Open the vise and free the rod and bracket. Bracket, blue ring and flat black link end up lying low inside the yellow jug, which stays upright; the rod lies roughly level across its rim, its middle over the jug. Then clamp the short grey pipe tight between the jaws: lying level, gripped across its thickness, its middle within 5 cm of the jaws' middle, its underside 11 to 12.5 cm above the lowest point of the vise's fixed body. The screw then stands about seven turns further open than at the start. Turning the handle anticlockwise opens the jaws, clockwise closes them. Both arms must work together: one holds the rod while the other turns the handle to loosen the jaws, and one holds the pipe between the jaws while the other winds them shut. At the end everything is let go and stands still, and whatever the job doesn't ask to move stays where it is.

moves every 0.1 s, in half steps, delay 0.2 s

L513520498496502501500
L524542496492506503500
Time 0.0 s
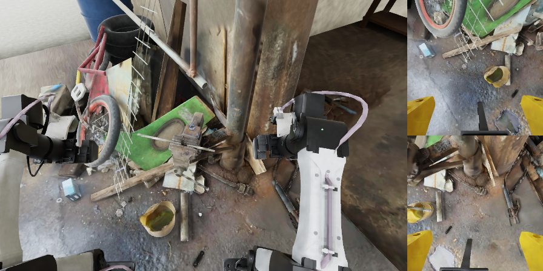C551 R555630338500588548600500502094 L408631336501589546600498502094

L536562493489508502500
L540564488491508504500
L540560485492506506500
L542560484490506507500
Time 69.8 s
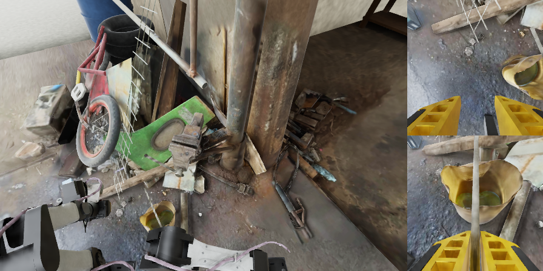C551 R460748305459559569587502550008 L398713326494591541599501513036

R518502512514512500494 L512500492
R519504511516512499494 L510498493
R522504512515512497494 L508498494
R519504511516512499494 L508500494
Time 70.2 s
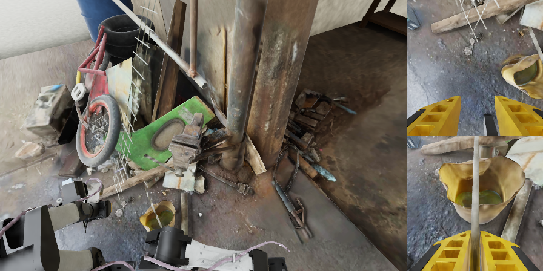C551 R460751306459559570587503549008 L398713325494591541599501513036

R517498510516510499494 L510500493
R519492511516510499494 L509500492
R519486511515510497494 L509500492
R518486512515512497494 L507500493
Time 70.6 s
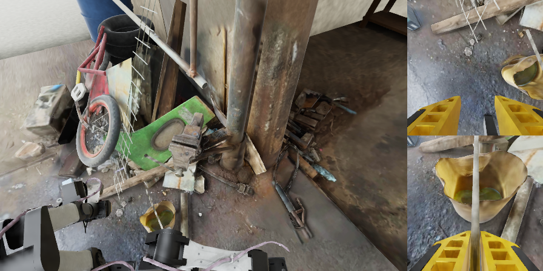C551 R460753305459559570587503549008 L398713325494591541599501513036

R518486512515512497494 L508502494
R518484512515510497494 L508502494
R519484511516510499494 L509502492
R519484511515510497494 L507502493
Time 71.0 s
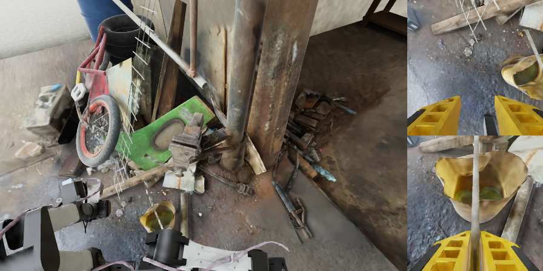C551 R460754306459559570587503549008 L398713325494591541599501512036

R519486511515510497494 L507502493
R522486512515510497494 L508500494
R522486512515510497494 L508500494
R522486512515510497494 L508500494
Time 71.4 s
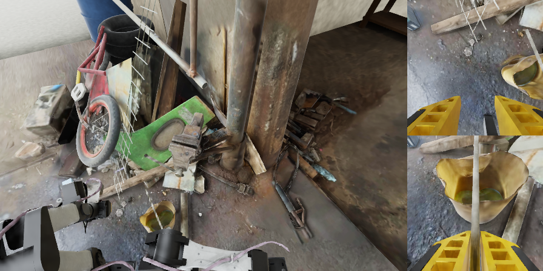C551 R460753306459558570587503549008 L398713325494591541599501512036

R522488512514510496494 L507500493
R524488510514510496494 L507500493
R522488512514510496494 L508500494
R524488510514510496494 L507502496
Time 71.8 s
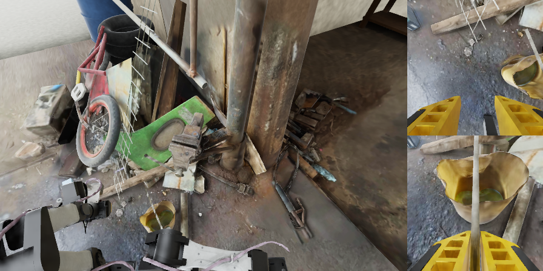C551 R459753306458558570587504549008 L399713325494591541599501512036

R524488510514510496494 L506502494
R522488512514510496494 L506502494
R524488510514510496494 L506502494
R524488510514510496494 L507502496
R522488512514510496494 L507502496
R522488512514510496494 L505500497
R522488512514510496494 L503498498
R524488510514510496494 L503498498
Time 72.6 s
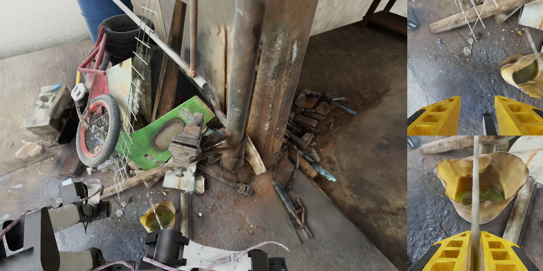C551 R459753306458558570587504549008 L399713325495591541599500512036

R524488510514510496494 L503500498
R521488510514510496494 L503500498
R521488510514510496494 L503500498
R521490510512510497494 L503500498
R520490508512510497494 L503500498
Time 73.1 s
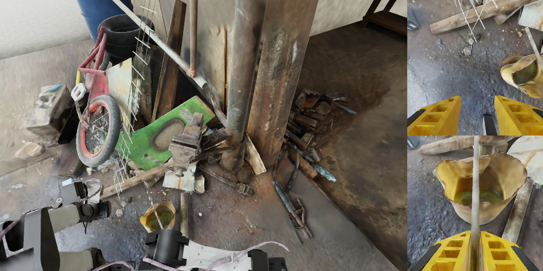C551 R460753306459557571588503548008 L399713325495591541599500512036

R520490508512508497494 L503500498
R520490508512508497494 L503500498
R520490508512510497494
R520490508512510497494
R520490508512508497494
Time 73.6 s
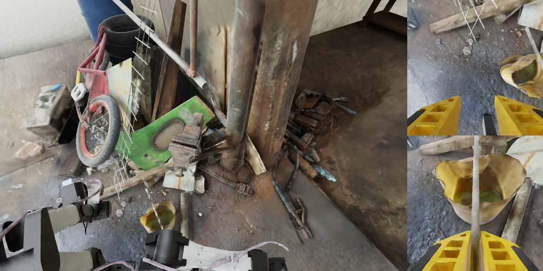C551 R460753306459557571588503548008 L399713325495591541599500512036

R518490509511508498494
R518490509511508498494
R516508509511508498494
R514528507511508498494
R513536508512508497494
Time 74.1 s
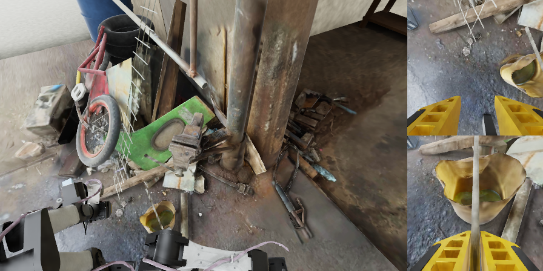C551 R460753306459557571588503548008 L399713325495591541599500512036

R513532508511508498494
R510520508512508499494
R508512509512508499494
R510512508512508499494
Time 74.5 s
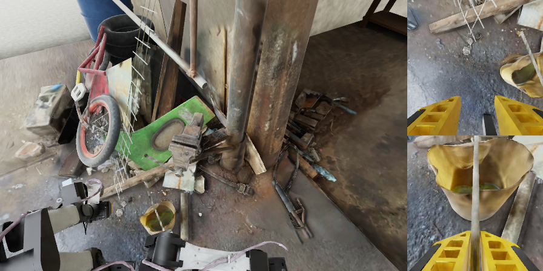C551 R460761306460558571588501548008 L399713324495591541599500512036

R514516507509508499494
R516514506508506497494
R517512503505504497494
R517512501504504495494
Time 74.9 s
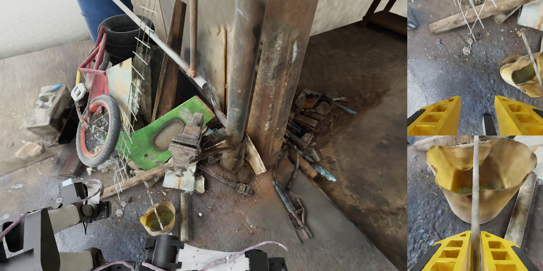C551 R459762306460555574589501546008 L399713324495591541599500512036

R517512501502504496494
R518510502501504494522
R518510502501504494522
R518510502502502496515
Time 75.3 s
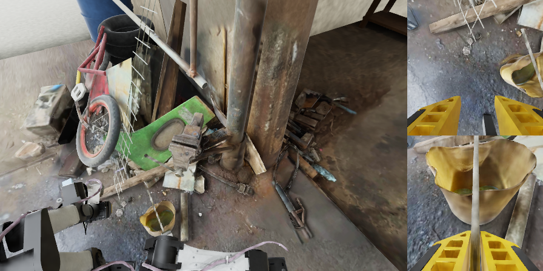C551 R459762306460554575589502546008 L399713324495591541599500512036

R518506502504504495500
R518506502504504495500
R517504503504504495500
R515502504505504497500
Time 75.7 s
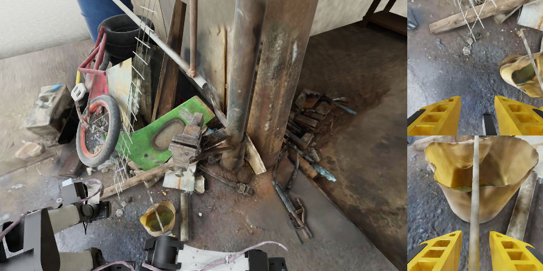C551 R459763306460555574589501546028 L399713324495591541599500512036

R517502503505504497500
R522484493505504497500
R529466483504504495500
R541432468501508497500
R539396462501510504500
R539392490491522516514
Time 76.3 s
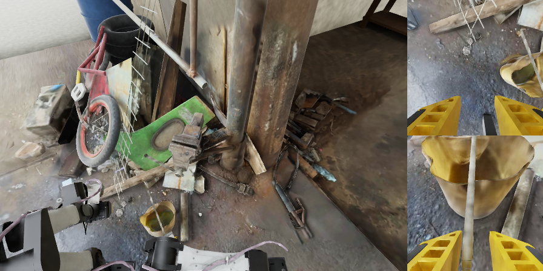C551 R463763304462558573588498547028 L399713324495591541599500512036

R549410520483532518514
R558462548478534517513
R557502563473534518507
R543518550479524512500
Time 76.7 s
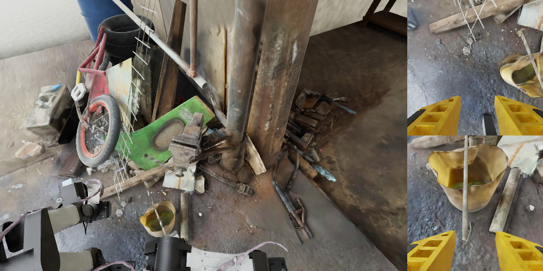C551 R469749301466562570591504541044 L399713324495591541599500512036

R541538540480518506500
R544556538479514502500
R549566544478516500500
R540568548479514504508
